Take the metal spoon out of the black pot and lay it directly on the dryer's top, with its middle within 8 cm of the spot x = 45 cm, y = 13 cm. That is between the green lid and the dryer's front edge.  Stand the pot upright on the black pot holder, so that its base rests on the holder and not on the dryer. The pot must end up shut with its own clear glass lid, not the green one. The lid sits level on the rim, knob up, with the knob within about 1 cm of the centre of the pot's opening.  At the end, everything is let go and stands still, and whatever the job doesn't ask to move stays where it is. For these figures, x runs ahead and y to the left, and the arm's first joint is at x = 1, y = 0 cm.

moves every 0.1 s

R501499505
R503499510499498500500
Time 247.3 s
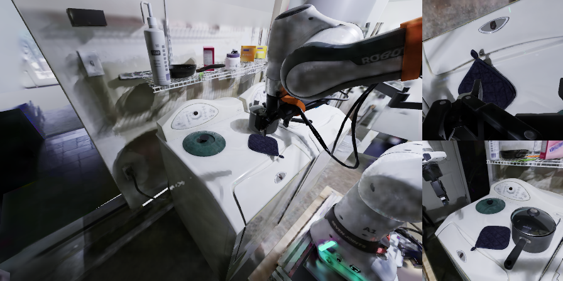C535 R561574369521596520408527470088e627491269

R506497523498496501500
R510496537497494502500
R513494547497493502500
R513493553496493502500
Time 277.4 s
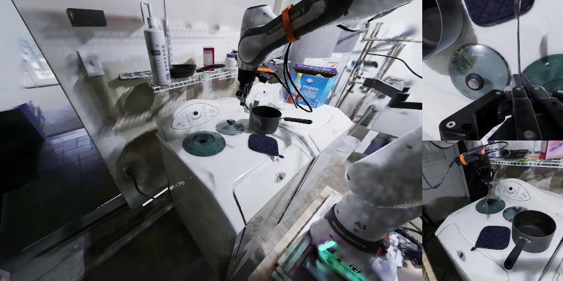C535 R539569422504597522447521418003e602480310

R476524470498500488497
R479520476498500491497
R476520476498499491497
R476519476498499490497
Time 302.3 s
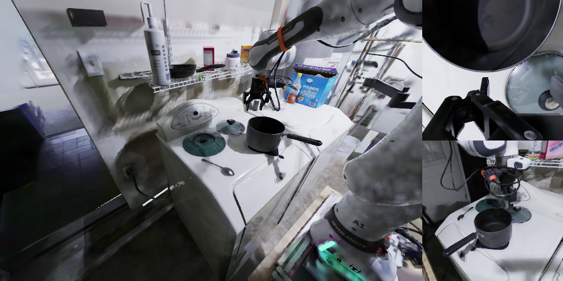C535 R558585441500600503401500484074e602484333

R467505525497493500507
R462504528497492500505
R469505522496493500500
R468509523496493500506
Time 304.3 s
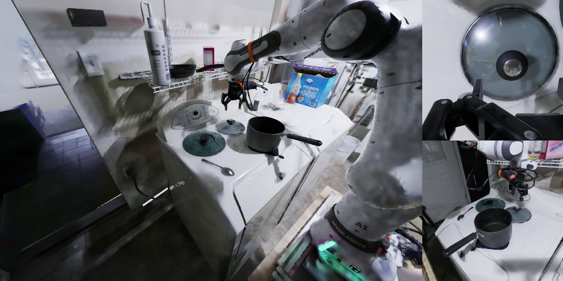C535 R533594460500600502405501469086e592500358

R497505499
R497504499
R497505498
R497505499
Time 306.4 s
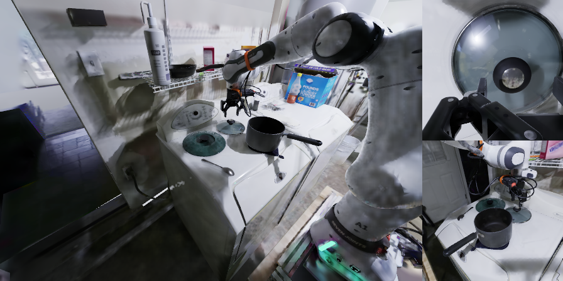C535 R532606460500600498405499469078e590504362

R499541507
R500532506
R501524506
R501514505
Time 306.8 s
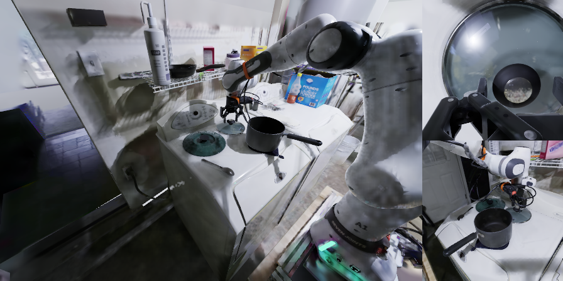C535 R532615460500600497405499469078e590508365

R501507505
R501503505503500499460
R501502504503500499460
R501502504503500500460
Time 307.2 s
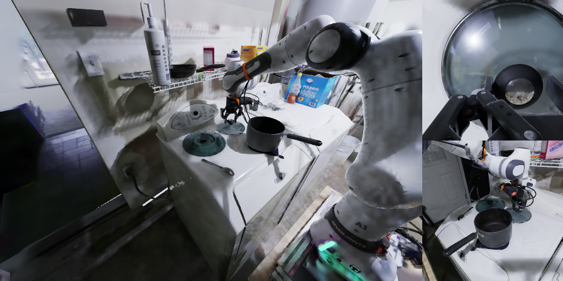C535 R532616461500600498405499469060e590508366

R501502504503500500460
R501502503502500500460
R501502501501500500460
R501502500501500499460
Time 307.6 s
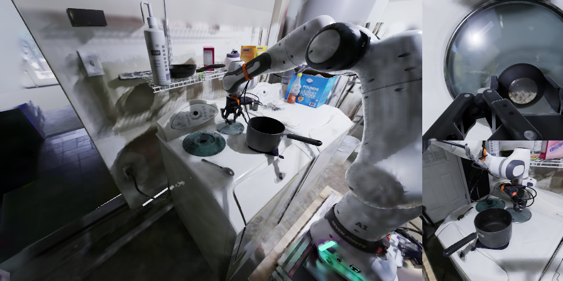C535 R532616462499600499405499469054e589508366

R501502499
R502502498
R502503498
R502503498
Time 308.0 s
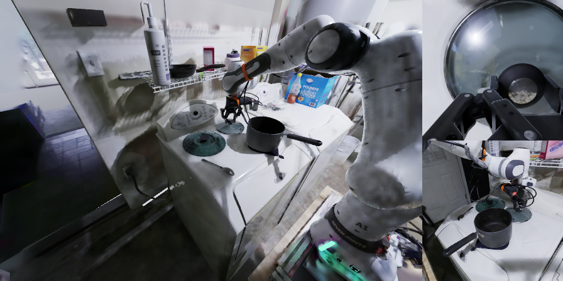C535 R531616462500600500405500468054e589508365

R502498498
R502494498
R503480497
R503467496
R505446494
R506428492
R507414489
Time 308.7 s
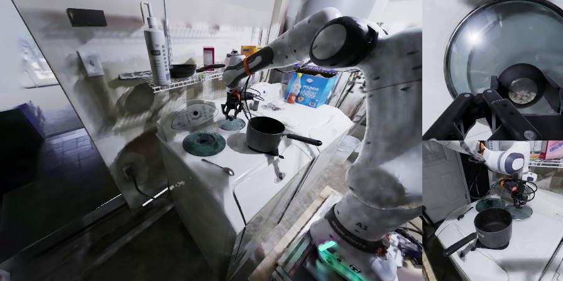C535 R532609462501600501405501469054e590505363

R505430490
R503430489
R505433485497500502490
R508430482497499502490
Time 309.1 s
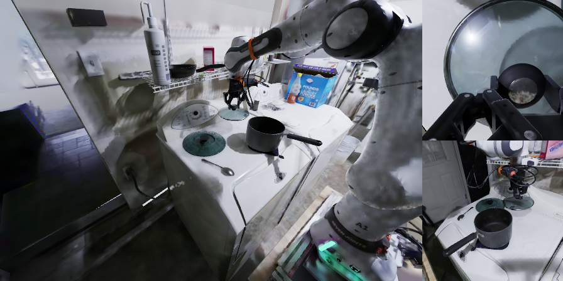C535 R535589460502600502405503470054e592498356

R515437475497499503490
R521445468497498503490
R521459468497498503490
R525473462497498502490
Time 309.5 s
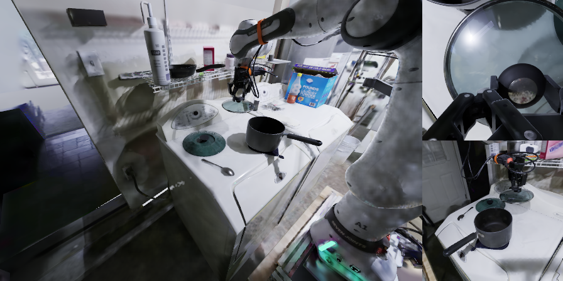C535 R540576455501600502404502471054e595492348

R527483457497497502490
R530488453497497502490
R531490453498497502490
R532490453500498502490
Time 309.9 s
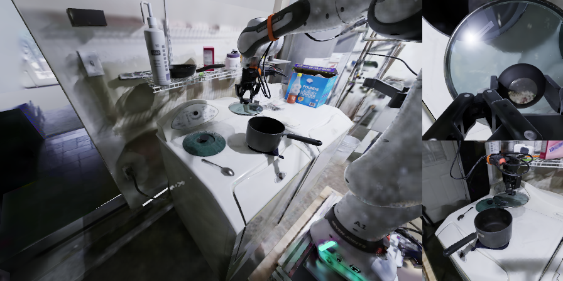C535 R549576445502600499404502471054e599487339

R532490454501498503490
R532491454501497503490
R532491454501497503490
R529491457501497503490
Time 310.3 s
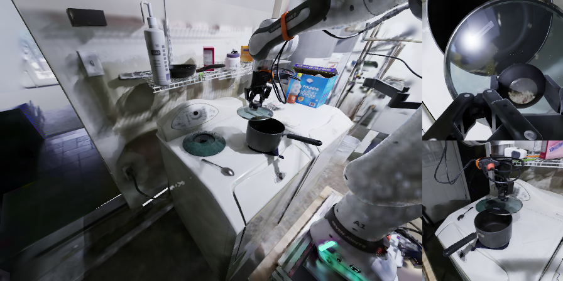C535 R560577433502600498404502471054e603482327

R520490466501498503490
R516489471502498503490
R513489476502497503490
R511489479502497503490
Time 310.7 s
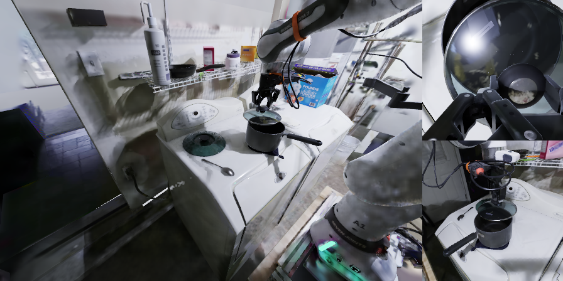C535 R566578426502600499404502471054e605480318

R510489482501497503490
R507488485501498503490
R505487489501498503490
R503487491502497503490
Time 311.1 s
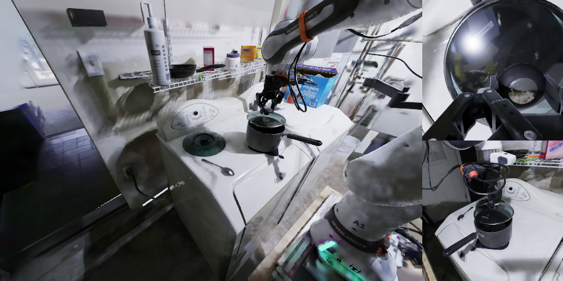C535 R570579421502600498404502471054e606479313

R502487492502497503490
R502487492502497503490
R502487492501498503490
R501487494501498503490
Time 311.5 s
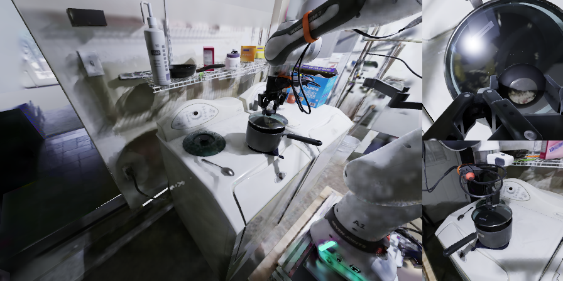C535 R572579419502600499404502471054e606479310

R499487497501498503490
R497486499501497503490
R496486500501497503490
R495486501502497503490
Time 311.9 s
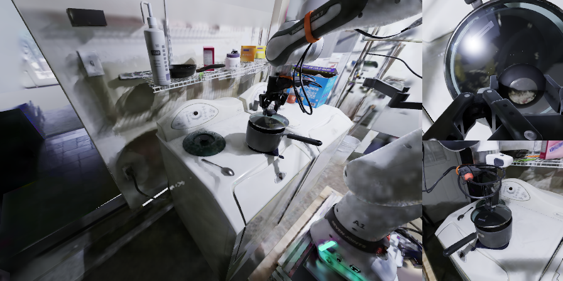C535 R573579418502600498404502471054e607479309

R495486501502497503490
R496487501501498502490
R497491500
R498495500
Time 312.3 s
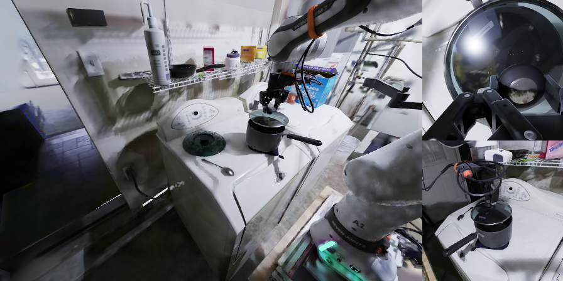C535 R572576418499600501405500469054e607479307

R498498499
hold
hold
hold
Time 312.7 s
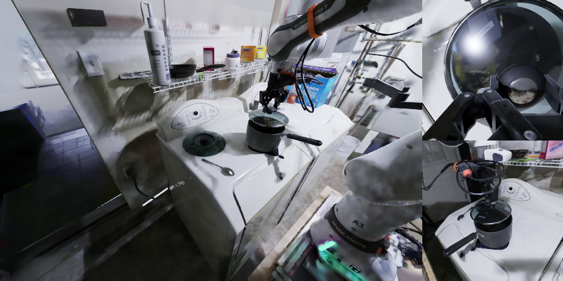C535 R571576418500600500405500469054e607479306

hold
hold
R500501502
R500502502
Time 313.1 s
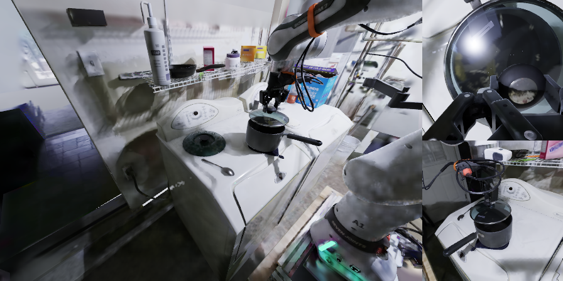C535 R572575418500600500405500469054e607479307

R500502502
R500502501
hold
hold
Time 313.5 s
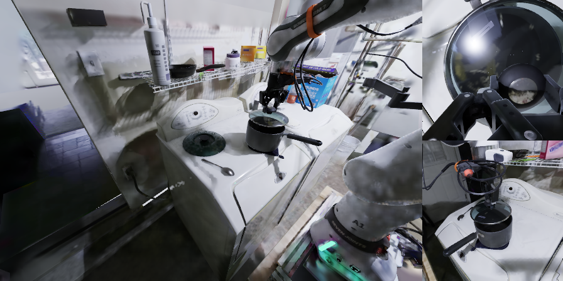C535 R571576418500600499405499469054e607479307

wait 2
R501504501
R502509502
R502514504
R503518505501500499490
R503519506
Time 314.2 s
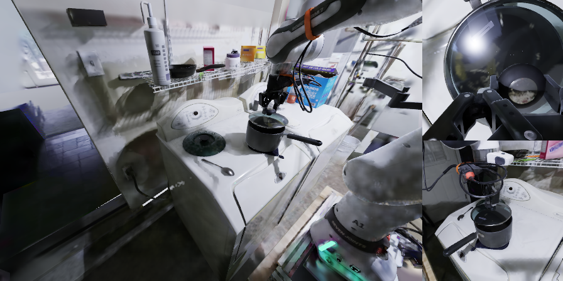C535 R572578418500600498405499469054e606479309

R503516505
R503514504503500499490
R504513502503500499490
R504511502503500499490
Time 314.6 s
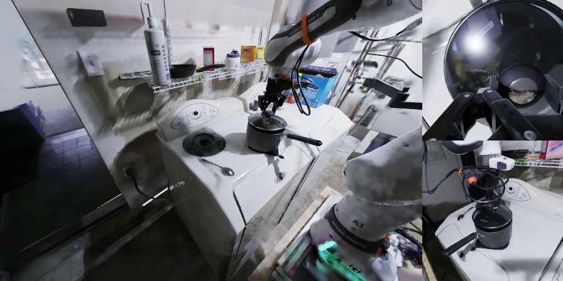C535 R571582419499600497405499469054e606479311

R504510501503500498490
R504509501503500498490
R503509501503500498490
R503509501503500498490
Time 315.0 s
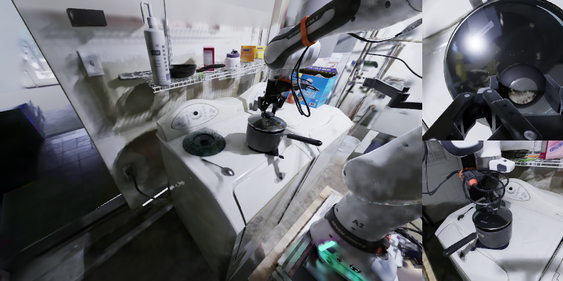C535 R572583419499600497405499469054e606479312

R503509501503500498490
R503508501503500498490
R503508501503500498490
R503506501503500498490
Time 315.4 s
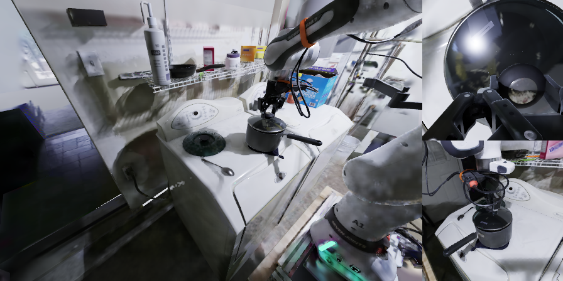C535 R572584419499600497405499469054e606479312

R503506501503500498490
R503505501503500498490
R503505501503500498490
R503504500503500499490
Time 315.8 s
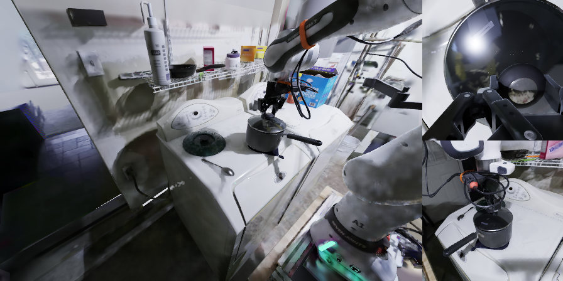C535 R572585420500600498405500469054e606479312

R502502499
R501500499
R501499498
hold
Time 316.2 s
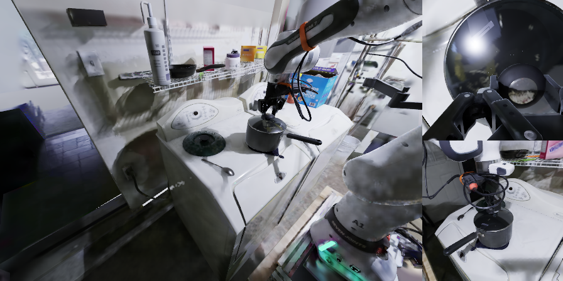C535 R572586420501600500405500469054e606479312

hold
hold
R499499499500500500524
R499499500500500500524
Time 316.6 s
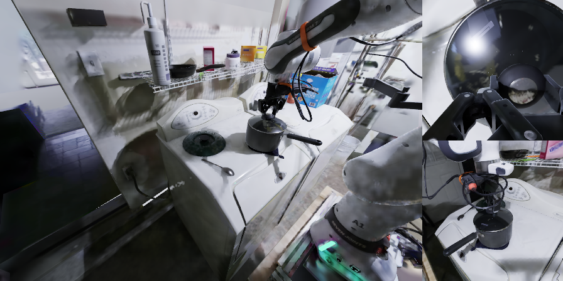C535 R573585419501600500405501469058e606479311

R499499500500500500524
R499501500499500500517
R500503499499500500508
R500505499
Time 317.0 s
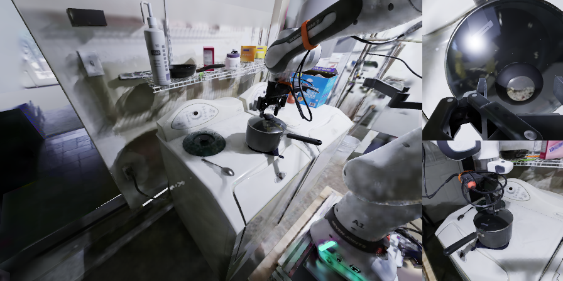C535 R572584420501600501405501469079e606479310

R501505499
R500505499
R500504500
R500503501
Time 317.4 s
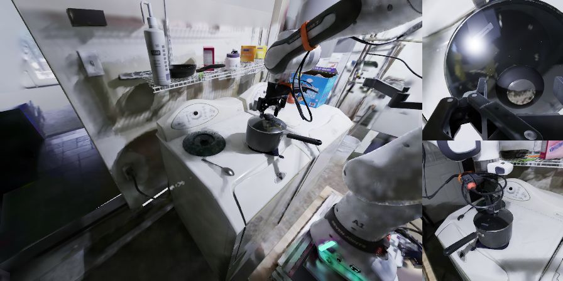C535 R572585419501600501405501469079e606479311

hold
hold
R500494502
R500488502
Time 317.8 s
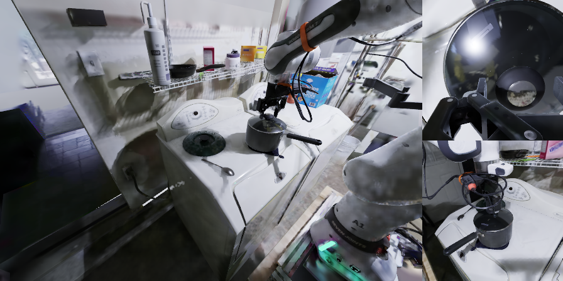C535 R572586419501600500405501469079e606479311

R500473502500500500507
R500460500500500500507
R501448498499500500507
R501441497
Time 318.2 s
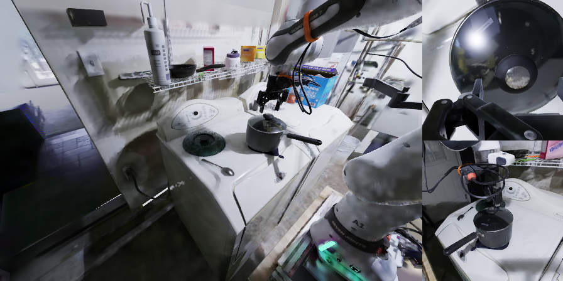C535 R572576420501600501405501469087e606479309

R501449496
R501459496
R500476496
R500488496
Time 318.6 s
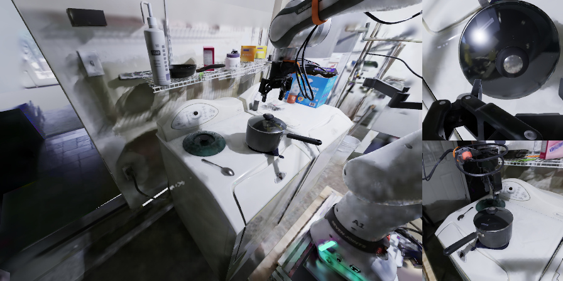C535 R572566421501600501405501470088e607479306

R500494496
R500496495
R500496496
R500496496
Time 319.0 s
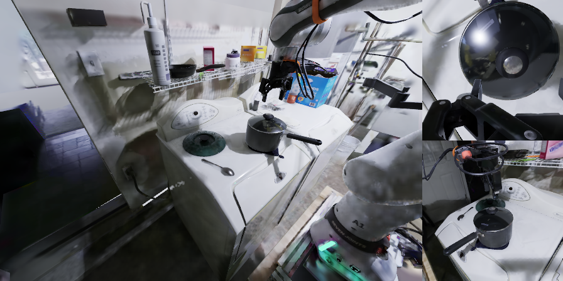C535 R573565420501600501405501470088e607479306

R499496497
R499496498
R499498498
hold
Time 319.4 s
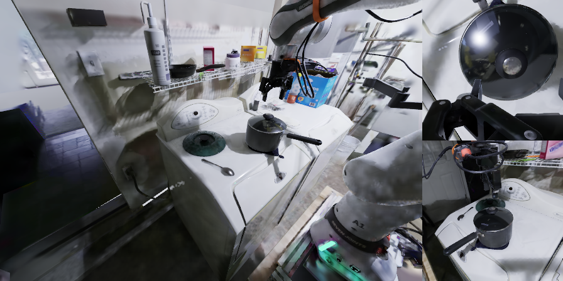C535 R573564420501600500405501470088e607479306

hold
hold
hold
hold
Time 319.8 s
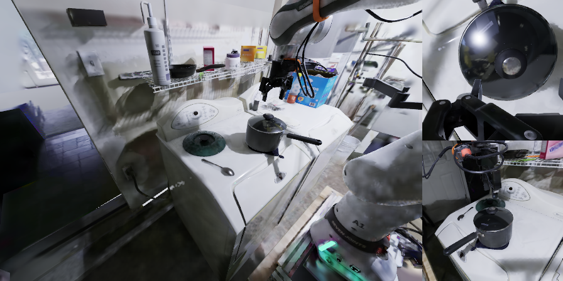C535 R572564420501600500405501469088e607479306

hold
hold
hold
hold
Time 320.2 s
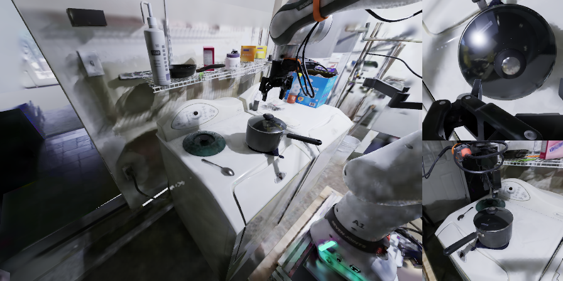C535 R572564420501600500405500469088e607479306

hold
hold
hold
hold
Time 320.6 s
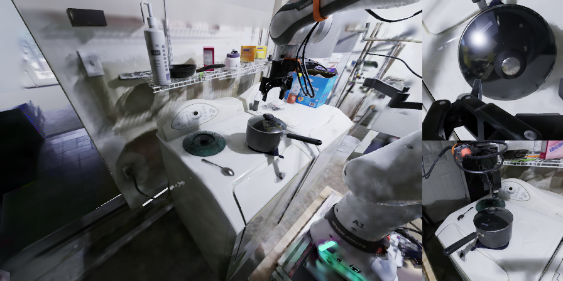C535 R572564420501600500405500469088e607479306

done
